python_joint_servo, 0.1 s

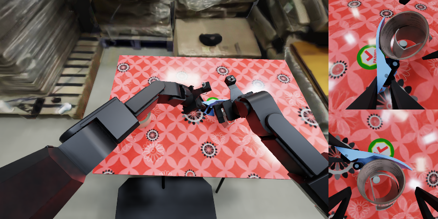R joints -7 32 28 -111 -18 -16 78, 487 -235 95, 44 -4 -90, 27 -95 18, 99. L joints 35 -1 -50 57 18 -45 -25, 529 -153 50, 6 -80 -60, -100 -7 -1, 19. Torso joints 47. Base. Camera 214 27 576, 49 -3 -87, -2 -100 2
right.servo_j([-0.118, 0.561, 0.495, -1.932, -0.321, -0.286, 1.367])
right.gripper.move(0.099)
left.servo_j([0.607, -0.015, -0.876, 1.002, 0.315, -0.789, -0.432])
left.gripper.move(0.019)
torso.move(0.047)
base.move(0.000, 0.000, 0.000)

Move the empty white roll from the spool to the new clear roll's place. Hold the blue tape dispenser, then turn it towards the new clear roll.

right.servo_j([-0.123, 0.560, 0.495, -1.884, -0.324, -0.275, 1.333])
right.gripper.move(0.100)
left.gripper.move(0.000)
base.move(0.000, 0.000, -0.001)
